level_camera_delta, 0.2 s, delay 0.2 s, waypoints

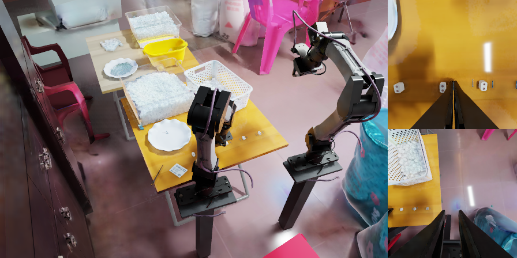R 419 732 1015, -17 87 45, 94 1 34, 23. L 85 972 841, -11 95 28, 93 -1 37, 1. Camera 991, 0 72 69, 100 1 0

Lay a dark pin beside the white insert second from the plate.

R500500500500500499500 L505490505498499501503
